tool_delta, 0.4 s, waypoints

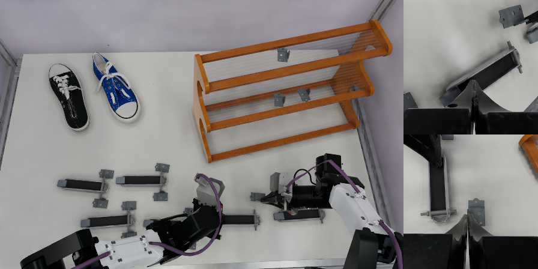R 204 938 236, -88 47 11, 11 -3 99, 2. L 94 970 196, 60 58 55, 80 -42 -43, 0. Camera 1003, 3 91 42, 100 -4 0

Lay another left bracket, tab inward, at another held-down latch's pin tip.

R502496501501500501498 L493494501502498501500
